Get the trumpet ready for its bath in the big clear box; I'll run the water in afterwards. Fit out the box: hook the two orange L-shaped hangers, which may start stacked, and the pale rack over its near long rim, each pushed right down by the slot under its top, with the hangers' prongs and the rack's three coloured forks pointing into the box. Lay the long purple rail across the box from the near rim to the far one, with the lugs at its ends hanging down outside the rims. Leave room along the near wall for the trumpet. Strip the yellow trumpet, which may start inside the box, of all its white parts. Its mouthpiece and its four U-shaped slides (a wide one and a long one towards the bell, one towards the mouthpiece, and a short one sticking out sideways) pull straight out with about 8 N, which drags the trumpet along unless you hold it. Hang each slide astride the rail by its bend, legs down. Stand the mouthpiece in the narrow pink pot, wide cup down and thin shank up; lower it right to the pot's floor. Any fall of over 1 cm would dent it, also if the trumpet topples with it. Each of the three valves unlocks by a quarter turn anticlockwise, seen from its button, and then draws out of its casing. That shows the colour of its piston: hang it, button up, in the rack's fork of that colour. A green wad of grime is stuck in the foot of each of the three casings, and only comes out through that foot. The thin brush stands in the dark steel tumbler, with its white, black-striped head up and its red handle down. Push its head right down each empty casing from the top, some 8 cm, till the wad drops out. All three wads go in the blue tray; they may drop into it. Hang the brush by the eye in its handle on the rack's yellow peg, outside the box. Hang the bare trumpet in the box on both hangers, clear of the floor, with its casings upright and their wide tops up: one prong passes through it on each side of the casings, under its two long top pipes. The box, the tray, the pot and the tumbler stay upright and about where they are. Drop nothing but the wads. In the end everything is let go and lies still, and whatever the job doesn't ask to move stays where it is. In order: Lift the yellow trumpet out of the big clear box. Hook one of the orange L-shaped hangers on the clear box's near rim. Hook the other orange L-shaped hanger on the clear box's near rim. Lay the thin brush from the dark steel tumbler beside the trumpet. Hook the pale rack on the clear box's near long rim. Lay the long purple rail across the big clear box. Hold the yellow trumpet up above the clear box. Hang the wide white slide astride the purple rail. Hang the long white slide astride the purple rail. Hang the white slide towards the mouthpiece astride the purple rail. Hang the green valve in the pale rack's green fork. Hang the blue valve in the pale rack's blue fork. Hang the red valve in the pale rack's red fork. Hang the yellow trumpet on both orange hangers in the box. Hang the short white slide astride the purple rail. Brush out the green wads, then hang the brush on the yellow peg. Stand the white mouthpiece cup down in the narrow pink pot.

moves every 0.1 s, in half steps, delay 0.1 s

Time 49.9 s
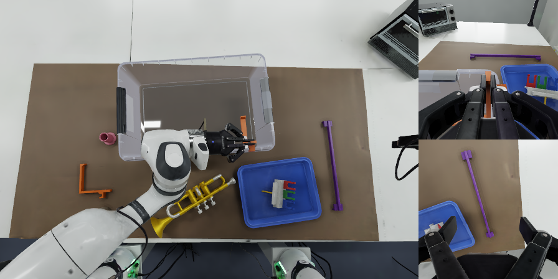C583 R654651261500600500598500480089e610584149 L541664268595529506507499400008e415598180

L521498511503498492493
L520500510502498494493
L515502507
L508502505
hold
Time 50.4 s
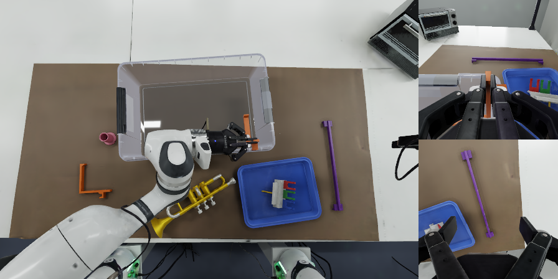C583 R654651261500600500598500480089e610584149 L544664270596526507507500400008e415599182

hold
L497496498
L497498498
L495498497
L496498495
L496498495
L496498495
L495500497
L495500497
L495500497
L495500497
L495500497
L495500497
L495500497
L495500497
L497500498
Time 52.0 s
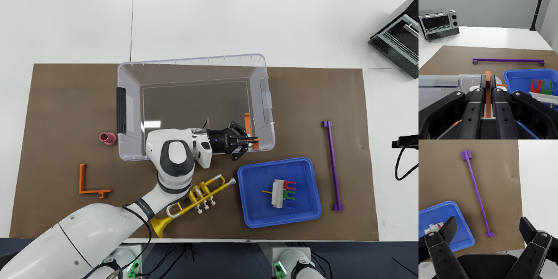C583 R654651261500600500598500480089e610584149 L544664270596526507508500400008e415600183

hold
hold
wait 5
L499506497
L499512497
L498512496
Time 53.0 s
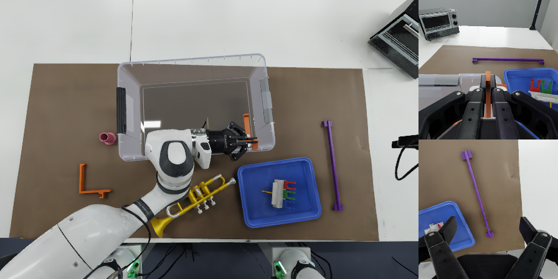C583 R654651261500600500598500480089e610584149 L544664270596526507508500400008e415599182

L497516498501502503493
L498516499
L498516499
L501518498
L501522498
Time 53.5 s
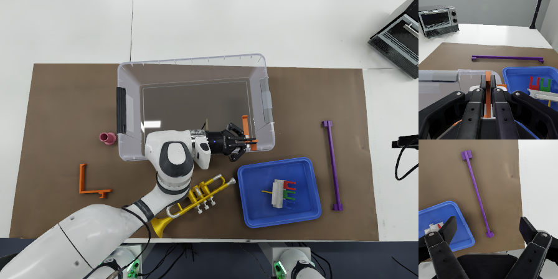C583 R654651261500600500598500480089e610584149 L543667269596527507508498400008e415599182

L502524501
L503526502
L505524503
L507526504
L508528505
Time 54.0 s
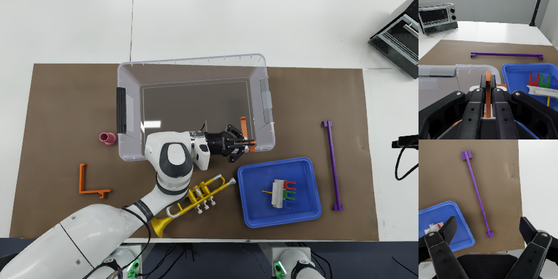C583 R654651261500600500598500480089e610584149 L542669268596528507508499400008e415599182

L510528507
L512530508
L512532508
L512532508
L513532509
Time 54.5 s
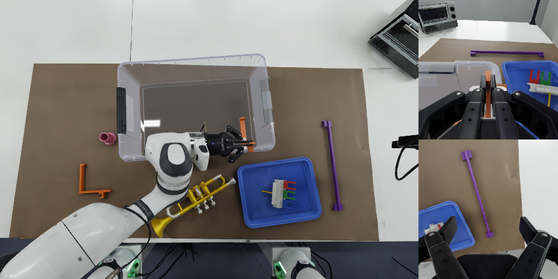C583 R654651261500600500598500480089e610584149 L542672268596528507508499400008e415600183

L513532509
L513532509
L513526509
L515522507
L515520507
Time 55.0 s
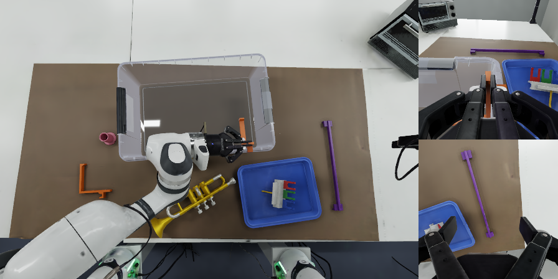C583 R654651261500600500598500480089e610584149 L541674268596528507508499400008e415601184

L515520507
L515520507
L515520507
L515520507
L515520507
L515520507
L513520509
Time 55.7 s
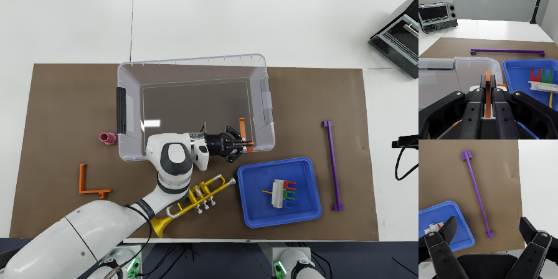C583 R654651261500600500598500480089e610584149 L542674268596528507508500400008e415601184

L512520508
L512520508501502498518
L512520508501502498518
L512520508501502498518
L512516508501502498508
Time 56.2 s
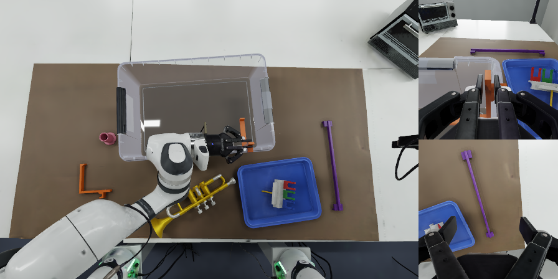C583 R654651261500600500598500480089e610584149 L542676268596528507507500400026e415601185

L510508507
L508508503
L506508502
L504508500
L503508499
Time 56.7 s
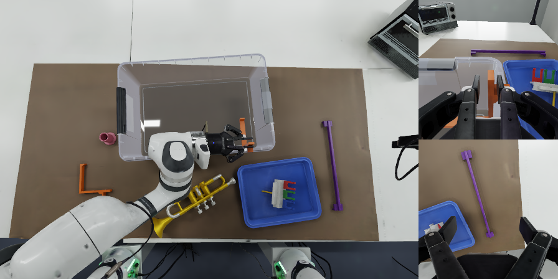C583 R654651261500600500598500480089e610584149 L543676269596527507507500400026e416602186

L503508499
L501508498
L473500497
L444492495
L418484483499504509500
L394478469497508515500
L402476460498510518500
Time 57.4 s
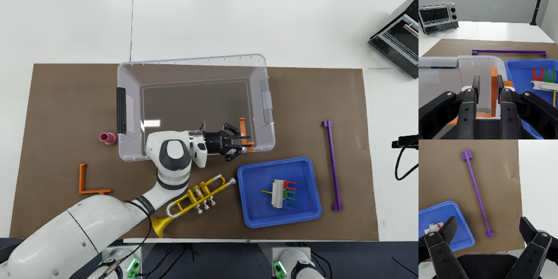C583 R654651261500600500598500480089e610584149 L540676270596526506507500400026e414602186

L401472443495512526500
L403466428493516533500
L411466424492516535500
L402468423491514540500
L394474420490512541500
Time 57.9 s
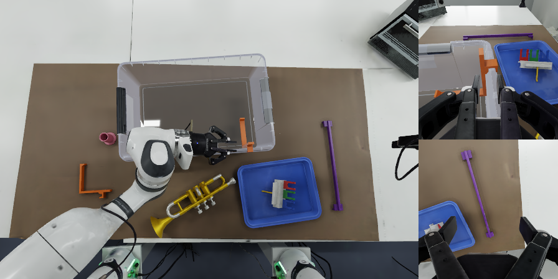C583 R654651261500600500598500480089e610584149 L525674264591542497496501400026e411594176

L398480425490510538500
L393484429490508541500
L389488428491508544500
L395490435490506541500
L389490436491504544500
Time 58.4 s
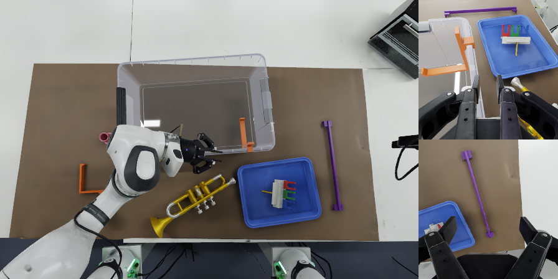C583 R654651261500600500598500480089e610584149 L512673256580559489488497401026e409589165

L385494435491502544500
L387496439491500544500
L384498440492498545500
L381500440494496546500
L384500444495496544500
